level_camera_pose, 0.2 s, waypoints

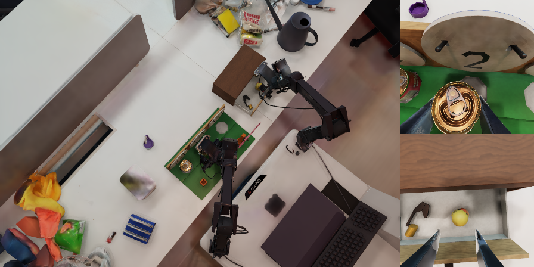R 297 1413 582, -33 90 27, 63 1 77, 48. L 21 1446 280, -55 73 40, 60 2 80, 53. Camera 1498, 0 97 24, 100 0 0
R574853395467590527563501577048 L505861320445573540560502580053

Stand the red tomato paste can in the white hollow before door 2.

R574853396467590527564500577049 L505861323444571543561500579011
